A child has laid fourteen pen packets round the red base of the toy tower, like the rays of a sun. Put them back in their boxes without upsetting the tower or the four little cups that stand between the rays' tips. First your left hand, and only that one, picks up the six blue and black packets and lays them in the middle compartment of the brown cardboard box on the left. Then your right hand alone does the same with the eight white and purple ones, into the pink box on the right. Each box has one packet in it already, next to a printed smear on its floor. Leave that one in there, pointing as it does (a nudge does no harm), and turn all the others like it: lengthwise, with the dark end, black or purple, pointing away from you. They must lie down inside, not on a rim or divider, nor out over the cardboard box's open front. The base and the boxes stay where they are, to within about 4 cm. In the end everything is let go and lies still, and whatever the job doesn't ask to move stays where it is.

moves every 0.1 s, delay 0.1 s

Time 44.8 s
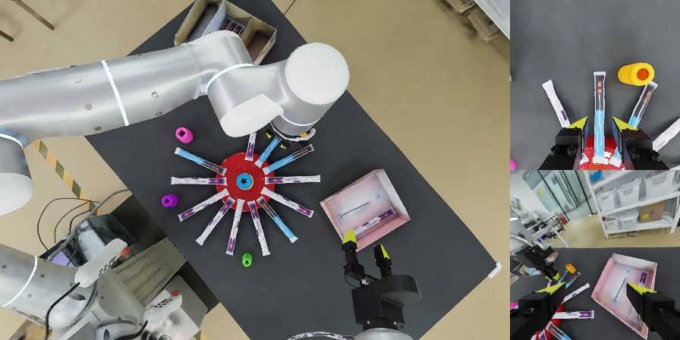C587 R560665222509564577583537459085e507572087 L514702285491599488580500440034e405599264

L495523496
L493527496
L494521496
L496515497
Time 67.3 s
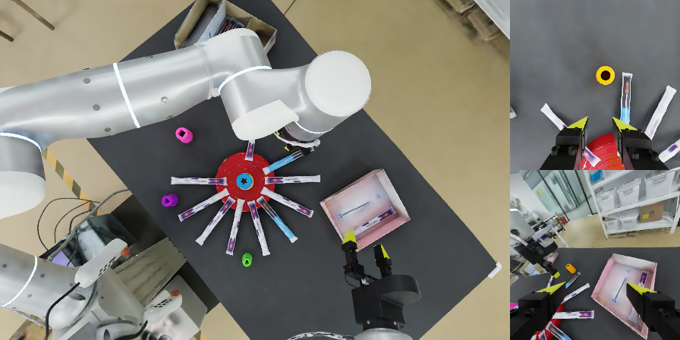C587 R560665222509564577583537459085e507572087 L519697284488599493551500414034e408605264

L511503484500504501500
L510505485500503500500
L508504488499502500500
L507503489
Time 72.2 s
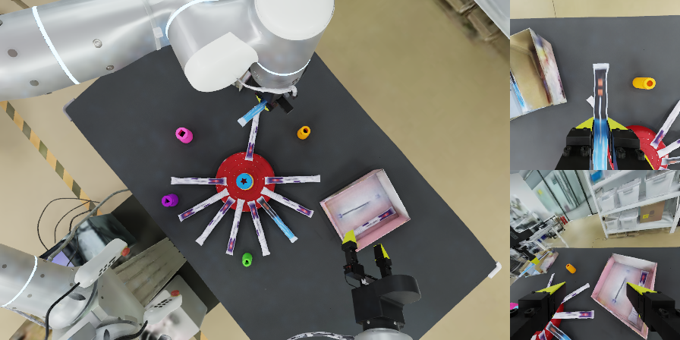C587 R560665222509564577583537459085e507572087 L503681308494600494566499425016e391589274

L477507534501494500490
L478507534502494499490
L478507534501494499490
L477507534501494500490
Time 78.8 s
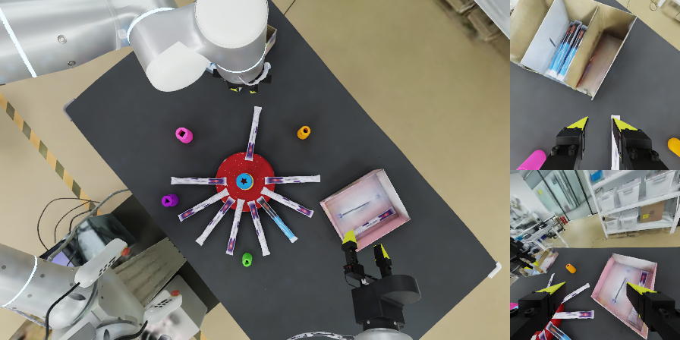C587 R560665222509564577583537459085e507572087 L493689314501600506600499492034e382580273

L514503462501493501500
L514502462501492501500
L515502462501492501500
L515502462501493501500
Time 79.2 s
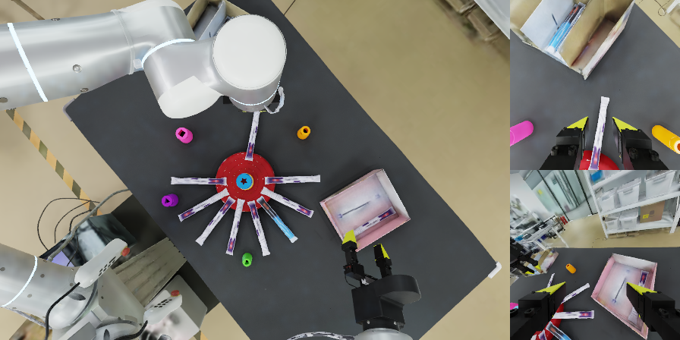C587 R560665222509564577583537459085e507572087 L499689300500600507600500505034e387579267

L515502462501493501500
L515501463501493500500
L515501463502493500500
L515501464502492501500
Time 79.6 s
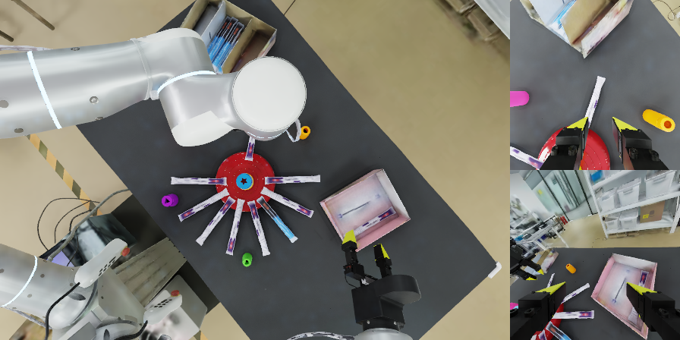C587 R560665222509564577583537459085e507572087 L504690287499600508598499517034e391579259

L515502463502492501500
L516501463502493500500
L513502462501493501500
L512503462501492501500
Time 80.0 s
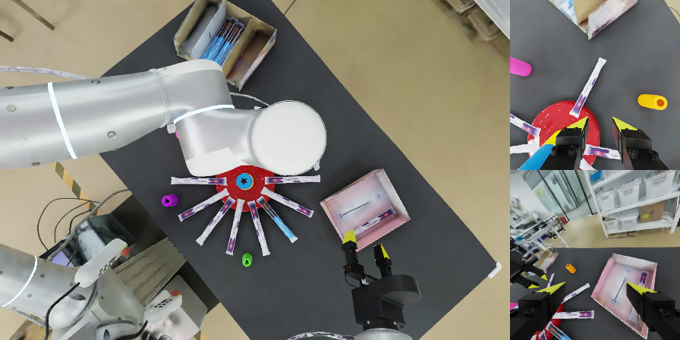C587 R560665222509564577583537459085e507572087 L509690273497600509595500530034e396579251

L511505463502492501500
L508507462502493501500
L506508461501493501500
L505509461501492501500
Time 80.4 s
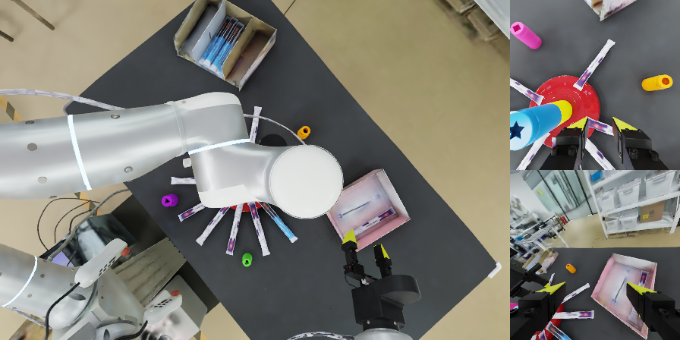C587 R560665222509564577583537459085e507572087 L513692260495599510591500542034e400581243

L505509461502492501500
L504510461502493501500
L504510461501493501500
L503510462501492501500
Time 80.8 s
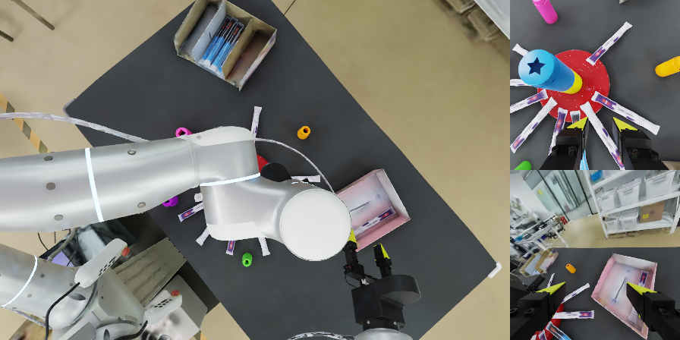C587 R560665222509564577583537459085e507572087 L515695246493599511584500554034e403582236

L502506475501496501500
L502506477501497501500
L503506478501494500500
L502506481501496500500
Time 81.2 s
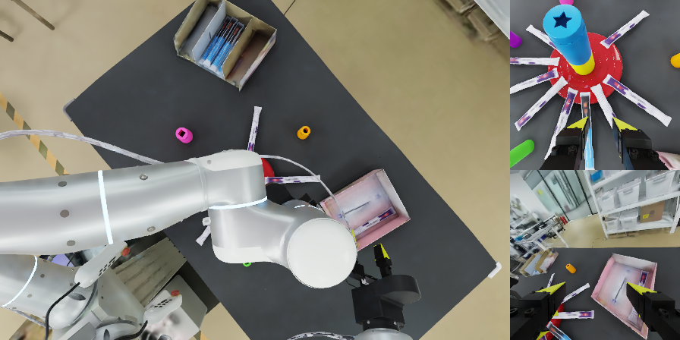C587 R560665222509564577583537459085e507572087 L516697237492599511579500561034e405584231

L501506483501497501500
L501506485500497501500
L502505486500498500500
L501505488
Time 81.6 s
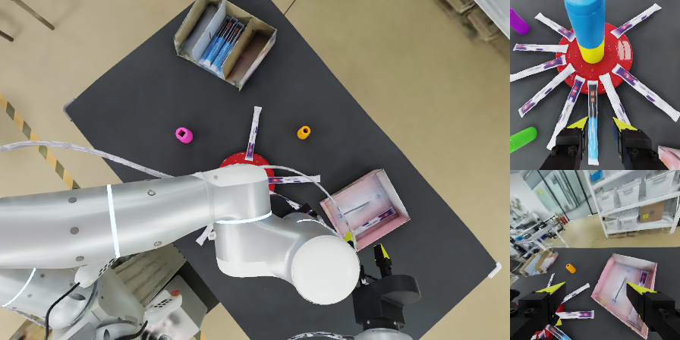C587 R560665222509564577583537459085e507572087 L516699232491599511577500564034e406586227

L501505489
L500505490
L500504491
L500504491
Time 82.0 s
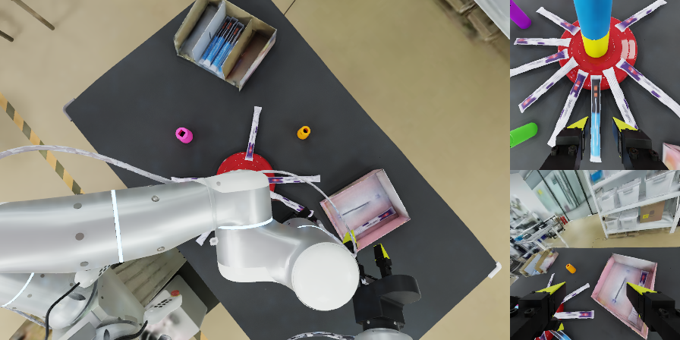C587 R560665222509564577583537459085e507572087 L517700229491599511576500564034e407586226

L500504491
L500504491
L500504493
L500503495
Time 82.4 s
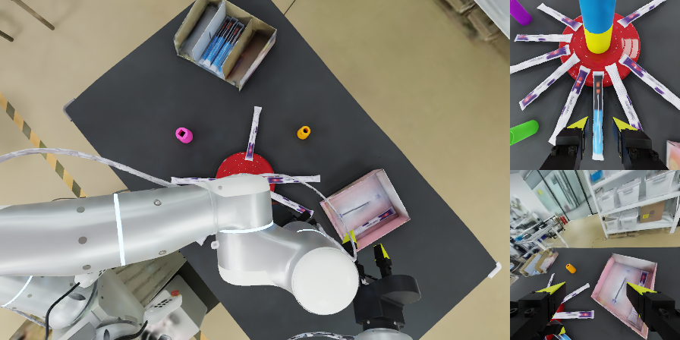C587 R560665222509564577583537459085e507572087 L517701227491599511576500564034e407587225

L500501496
L500501497
L500501497
L500501497
L500500498
hold
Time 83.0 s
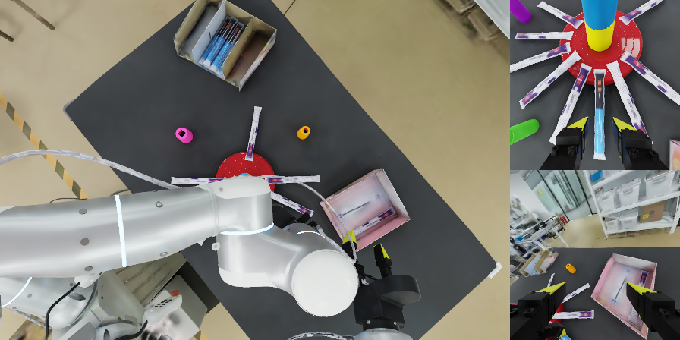C587 R560665222509564577583537459085e507572087 L517702227491599511577500564034e408587225

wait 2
L498508501
L497515503
L494523504
L492528505501500502500
